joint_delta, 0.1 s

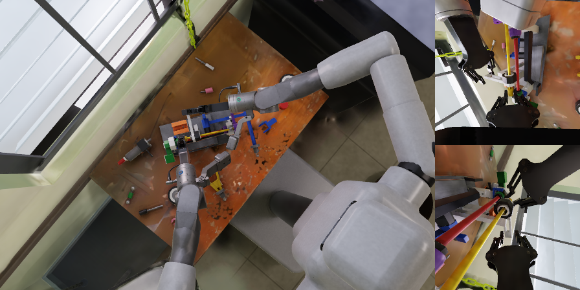R joints 73 40 -113 -90 -18 15 -19, 544 -10 174, 69 69 -24, 5 29 96, 33. L joints -95 44 121 -106 -7 20 -17, 502 68 158, 53 -45 -72, -56 45 -70, 15. Camera 368 78 1330, 3 -6 -100, -78 -62 1

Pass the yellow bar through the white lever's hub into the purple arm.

R500500500500500500500499 L501497499495499510500485
